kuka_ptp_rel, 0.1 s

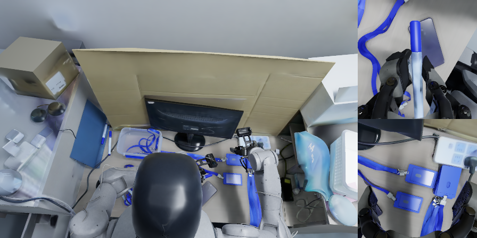R joints -74 -46 94 -112 -43 -1 79, 464 -350 212, 57 15 -81, 26 -96 1, 121. L joints 36 -86 -21 -96 38 12 -78, 296 -146 163, 3 -43 -90, -89 -42 18, 15. Camera 2 -38 1338, 47 3 -88, 7 -100 1

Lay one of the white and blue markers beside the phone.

L: PTP_REL {A1 0.65, A2 -3.64, A3 2.91, A4 2.87, A5 2.57, A6 0.92, A7 2.65}
L: GRIP(0.0)
